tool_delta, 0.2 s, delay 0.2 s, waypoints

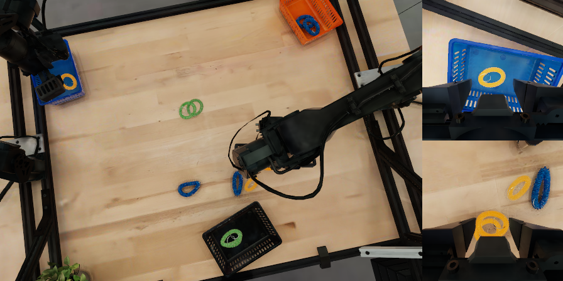R 139 686 48, 1 98 -17, -100 0 -1, 49. L -410 659 271, 0 100 0, -51 0 86, 61. Camera 714, -1 99 16, 100 1 0

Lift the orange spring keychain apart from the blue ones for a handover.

R508499453499501500459 L500500460500500500501
